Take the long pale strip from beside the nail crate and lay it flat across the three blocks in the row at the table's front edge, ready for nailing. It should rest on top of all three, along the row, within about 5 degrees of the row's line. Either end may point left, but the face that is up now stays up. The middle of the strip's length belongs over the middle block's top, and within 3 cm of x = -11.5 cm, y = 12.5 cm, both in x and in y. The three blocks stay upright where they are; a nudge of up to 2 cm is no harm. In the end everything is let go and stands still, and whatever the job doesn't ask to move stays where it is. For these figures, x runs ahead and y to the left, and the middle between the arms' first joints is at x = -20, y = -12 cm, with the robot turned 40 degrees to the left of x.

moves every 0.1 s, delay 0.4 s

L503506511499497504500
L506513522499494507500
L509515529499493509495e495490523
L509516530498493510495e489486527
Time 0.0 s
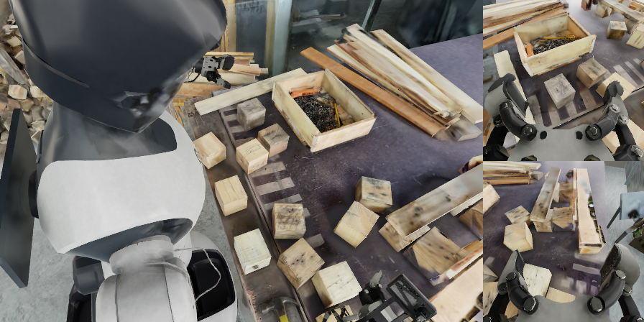C553 R591651282581527552555499416121e475680251 L501649461596527495494500400120e410671405

L507518528499494511500
L508519529499494510495
L510517530498493510500e497484527
L510516529498493510500e494481528
L508520528499494511500
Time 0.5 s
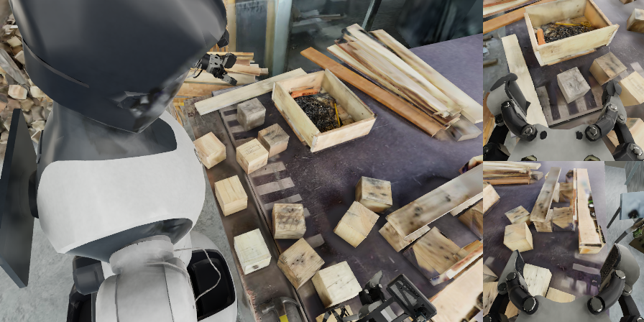C553 R591651282581527552555499416121e475680251 L504657475591542506507498400116e410667414

L508521529498493511500
L509518528498493510500
L510519527499493510493
L510521528499493510493e509483523
L510520526498493509495e509481523
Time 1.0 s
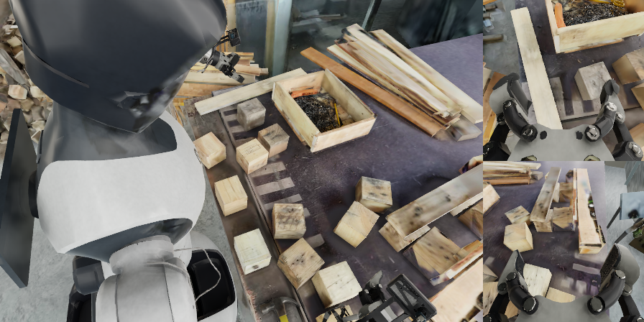C553 R591651282581527552555499416121e475680251 L508666490580558515521498402112e411660425

L508523525499493510500
L510525523499493510500
L510523521499494509500
L507513513499496506500
L506512508499497505493
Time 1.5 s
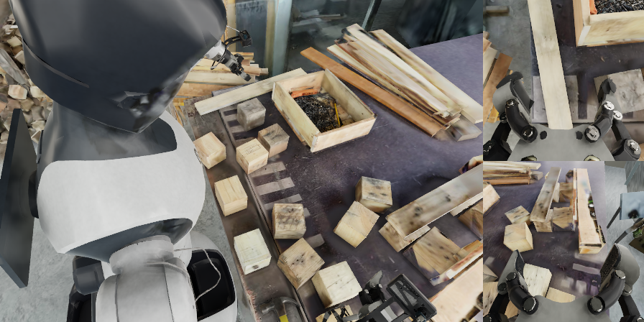C553 R591651282581527552555499416121e475680251 L512677504566571524534500406105e417654435

L505514507499496505493
L505515506499496504500
L505512504499497503500
L504510503499498503500e506495504
L504507502e504494505
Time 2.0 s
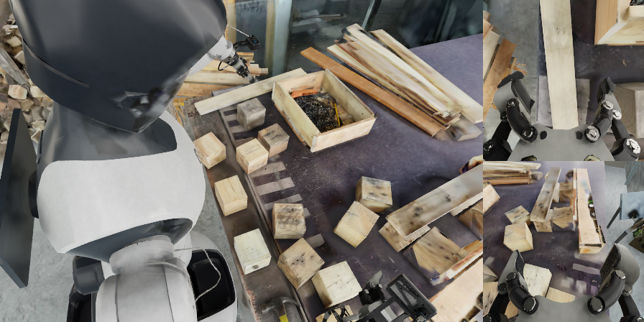C553 R591651282581527552555499416121e475680251 L515686511555579528541503409099e425650440

L502505503500499502500
L502506503500499502500
L502506503500498502500
L502506502500498502500
L502504501
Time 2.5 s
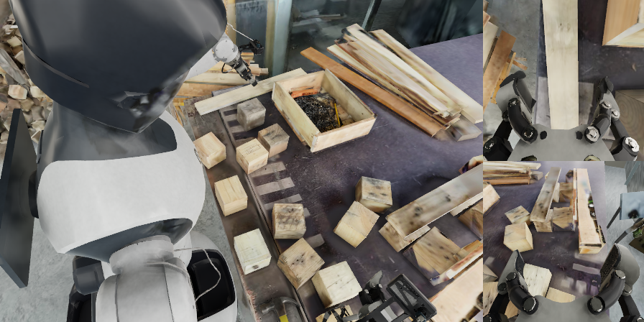C553 R591651282581527552555499416121e475680251 L517690512551581529544504410099e429649441

L501502500
hold
hold
hold
L502510501499500503500
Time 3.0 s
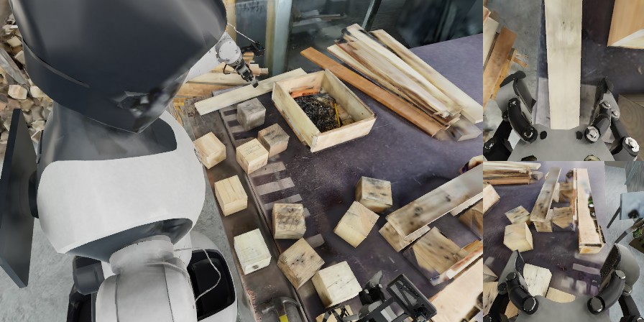C553 R591651282581527552555499416121e475680251 L517692514548583530546505411099e432648442

L504520503498500505500
L505530503496500507500
L505534503494499509500
L505523502496499506500
L505515501498500502500
L503516502
L501517500
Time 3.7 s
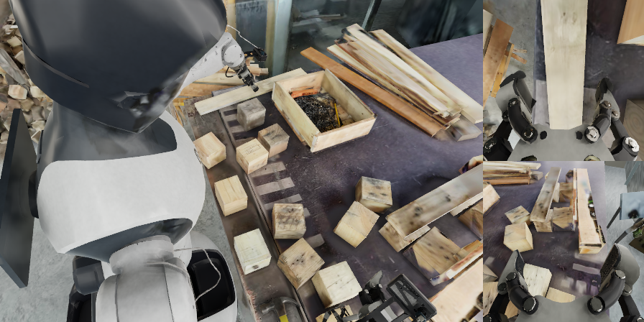C553 R591651282581527552555499416121e475680251 L518704515539588526546506411099e438647442

L501513499
L501507500
L501505500
L501502500500500501460
L500501500500500501460
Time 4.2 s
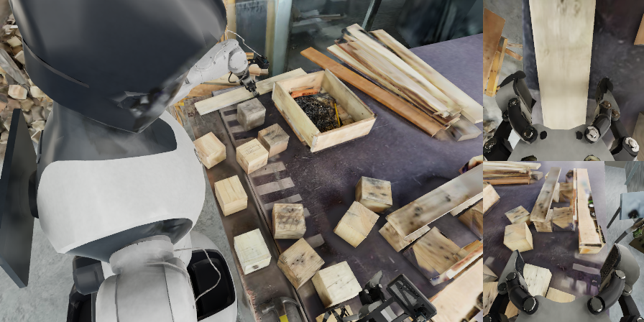C553 R591651282581527552555499416121e475680251 L519711516537589524546505411099e444646442

L499502499499500501468
L498503499499500501476
L498503499500500501476
L498503499500500500476
L498496498
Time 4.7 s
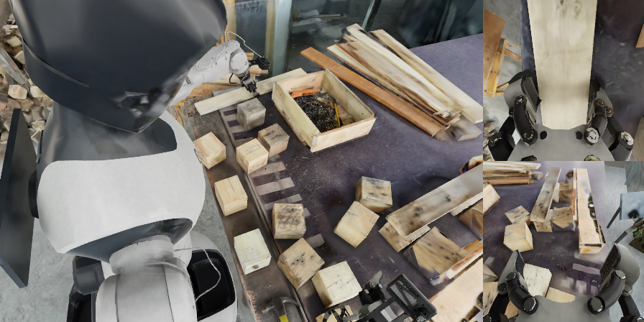C553 R591651282581527552555499416121e475680251 L520711516537589524546505411080e445646442

L498489498
L497474500
L498462502
L497449502
L495443500
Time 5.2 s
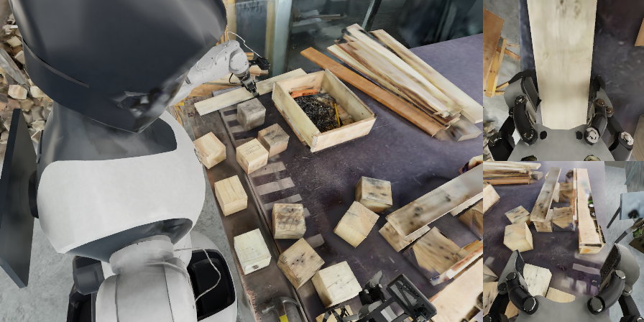C553 R591651282581527552555499416121e475680251 L520710515537590524546505411080e444645442

L491439499
L488440497
L488451497e479481512
L490460497e479478513
L491479500
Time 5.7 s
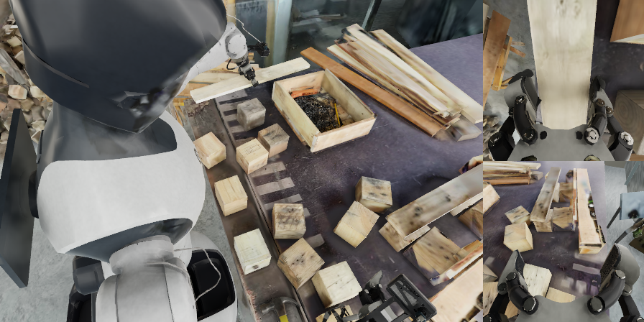C553 R591651282581527552555499416121e475680251 L517688513536590523546504411080e439642445

L497492500
hold
hold
hold
hold
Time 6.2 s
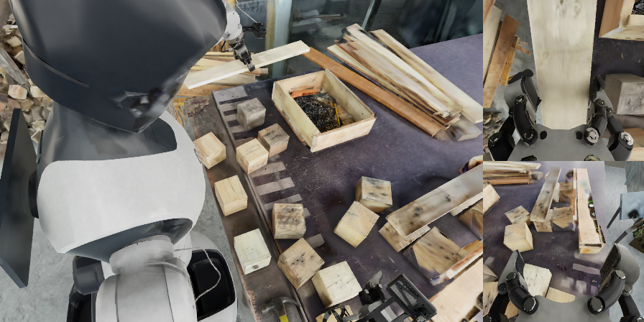C553 R591651282581527552555499416121e475680251 L513673512537590524546505411080e432637449

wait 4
L498499489500506500490
L497499478500513500490
L495500469500515501490
L493501465500514501490e468487503
L494500466500513501490e467481504
L491502469502512502490
L493503465501513501490
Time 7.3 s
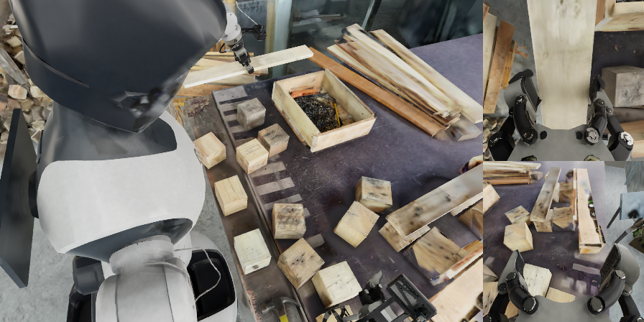C553 R591651282581527552555499416121e475680251 L512672504540590518533504406080e427636449

L494501466500513500490e478488499
L494500465500513500490e478484500
L492500466501513501490
L494501466500512501490
L494501466499512500490e486493498
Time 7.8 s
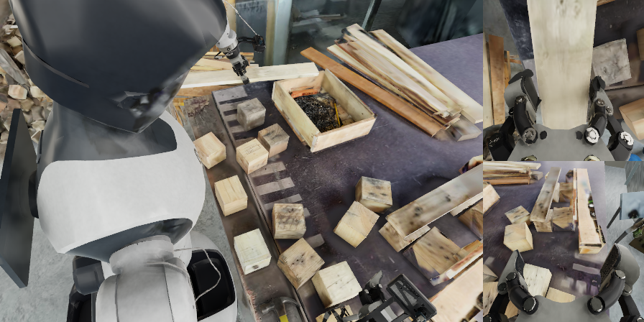C553 R591651282581527552555499416121e475680251 L510671486544590508511504401080e415632448

L495500464499513500490e485489499
L493501467501513501490
L494501466500513500490
L494501464500513500490e490493498
L495500466500512500490e490486500
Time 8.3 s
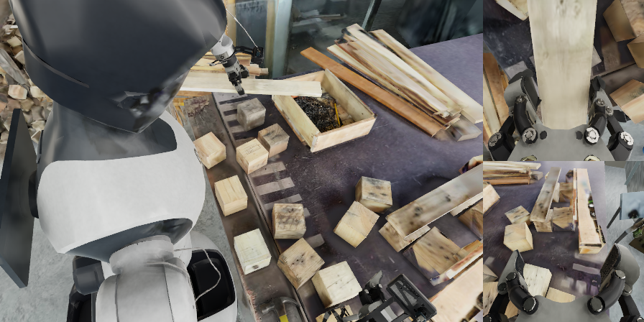C553 R591651282581527552555499416121e475680251 L507671468544590498488504401080e407629447

L494501466500513501490
L494502464499513500490
L495501466500513500490
L495501465500513500490e495487501
L495502464500513500490e496483503
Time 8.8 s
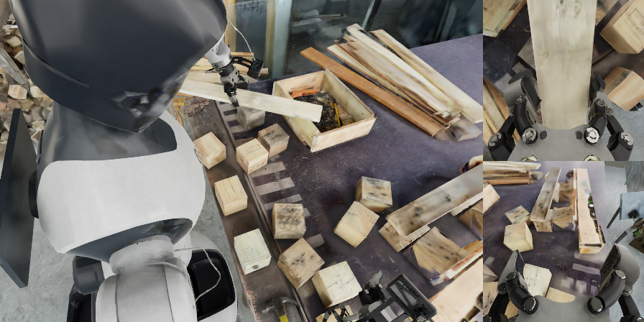C553 R591651282581527552555499416121e475680251 L505671451542590489466504406080e403625447

L493503465500513501490
L493503466499513501490
L495502464499513500490
L495503465499512500490
L495504464500513500490
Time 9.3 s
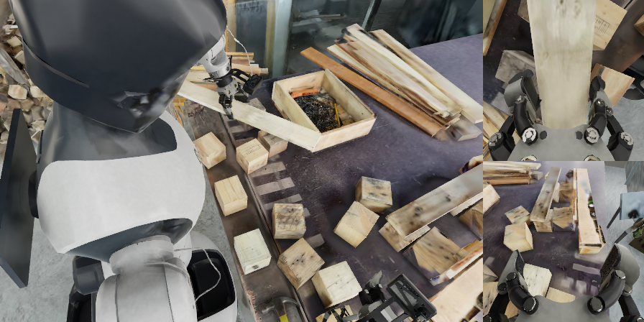C553 R591651282581527552555499416121e475680251 L502671433538590480446504416080e401621447

L495504464500514500490e508482507
L495503465499513500490e509481507
L493505466500513501490
L493506464500513501490
L494505466500513500490
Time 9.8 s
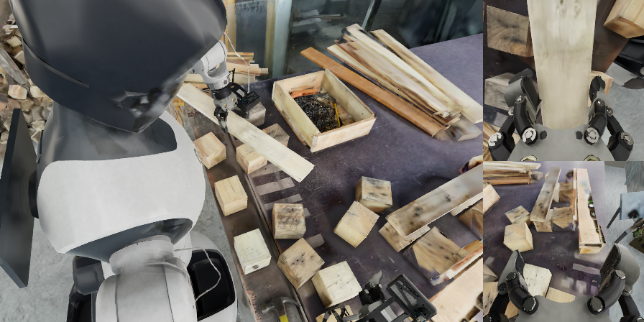C553 R591651282581527552555499416121e475680251 L501672415533590471428504431080e404617449

L495506467500512500490
L495507465500512501490
L492508465500513501490
L491513467500510501490e539465500
L492517467500507501490
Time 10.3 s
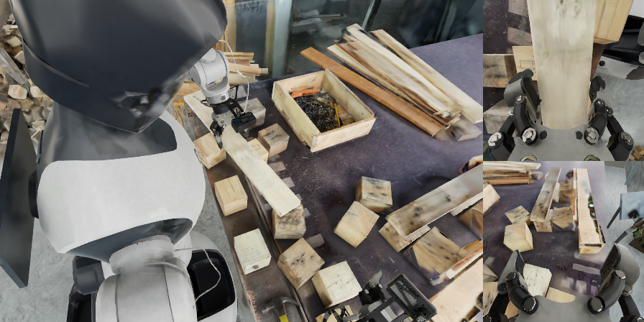C553 R591651282581527552555499416121e475680251 L498674398526590465415504448080e414603453

L493517470500506501490
L494512479500505501490
L496514488
L498516492
L497516494
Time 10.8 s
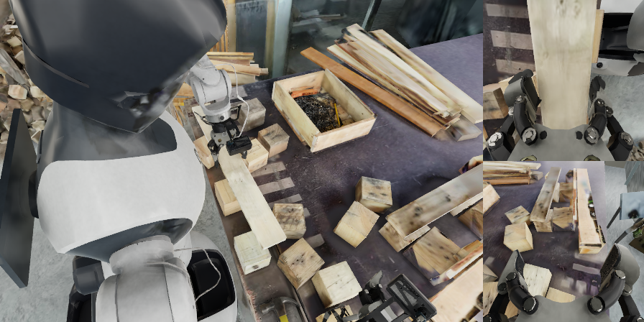C553 R591651282581527552555499416121e475680251 L496680381520590461408504462080e431587454

L498513496
L499511496
L500509497
L500507498
L500506498
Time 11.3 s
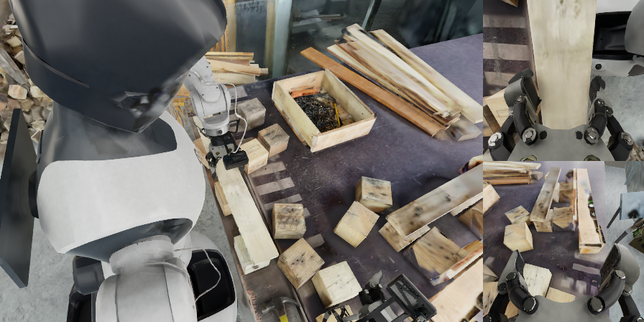C553 R591651282581527552555499416121e475680251 L494687377519590461407504464080e442585452

L501506498
L501506498
L501506499
L501503499
hold
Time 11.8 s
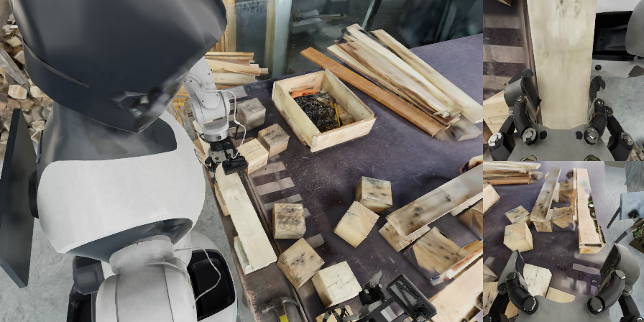C553 R591651282581527552555499416121e475680251 L494690375518590461407503464080e446586452

hold
hold
hold
L501501501500500500519
L500500501500500500519
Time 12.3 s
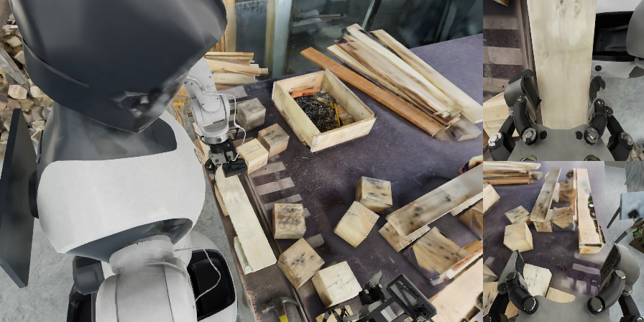C553 R591651282581527552555499416121e475680251 L494692375518590461407503464080e448586452

L500500500500500500516
hold
hold
hold
hold
L499491500
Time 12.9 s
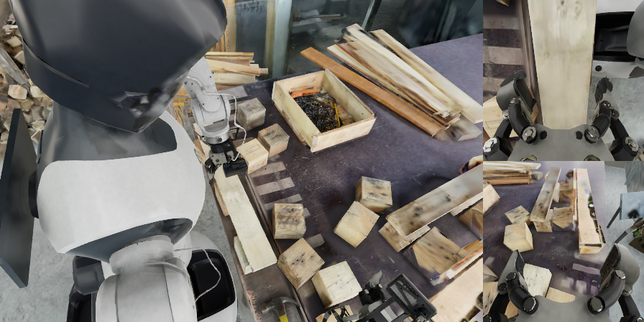C553 R591651282581527552555499416121e475680251 L494692375519590461407503464098e447586452

L499482500
L507469503
L514460505
L524459508
L529462510
L521477509
L510491505
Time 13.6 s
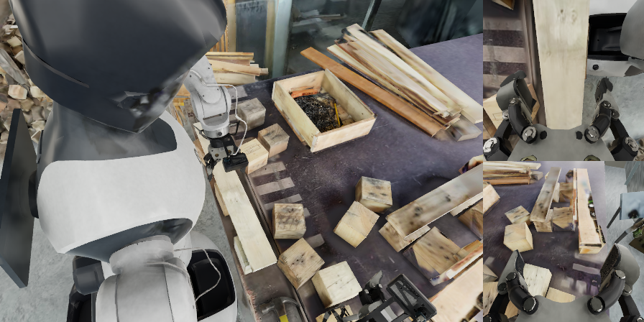C553 R591651282581527552555499416121e475680251 L495681376517590460407501464098e442584452

hold
hold
hold
hold
hold
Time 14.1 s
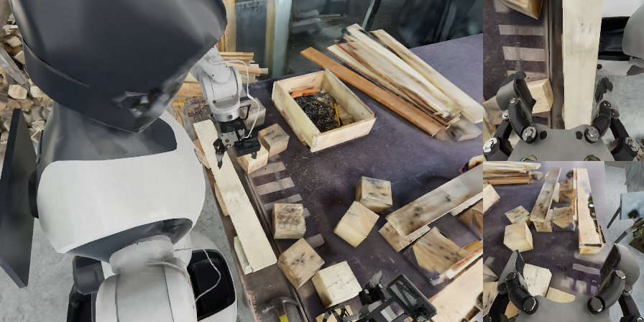C553 R591651282581527552555499416121e475680251 L502672378518590460407503464098e439580451

hold
hold
hold
hold
hold
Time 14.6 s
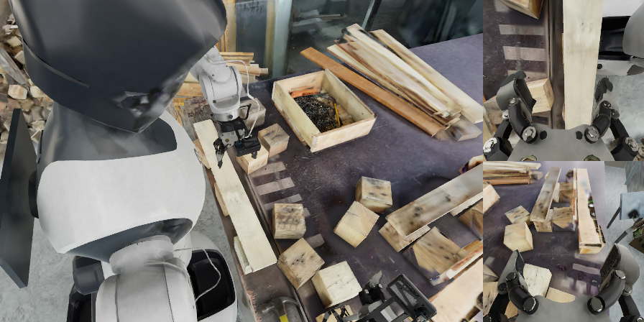C553 R591651282581527552555499416121e475680251 L502672378518590461407503464098e439580451

hold
hold
hold
hold
hold
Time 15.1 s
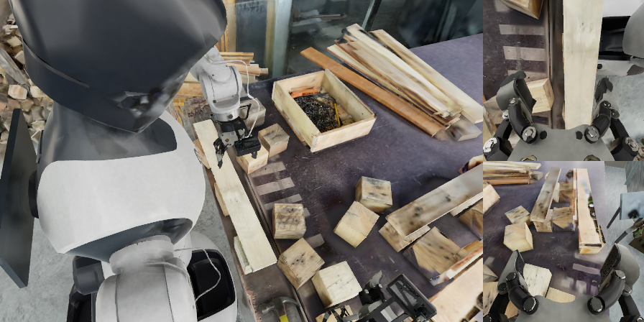C553 R591651282581527552555499416121e475680251 L502672378519590461407503464098e439580451

done
